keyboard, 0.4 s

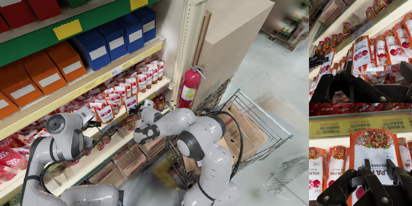R -146 1032 666, -51 61 61, -79 -5 -62, 35. L -344 840 439, -2 88 47, -100 -3 2, 89. Camera 1133, 1 82 57, 100 -1 0

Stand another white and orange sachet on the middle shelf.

R> a23 f9 w26 x35
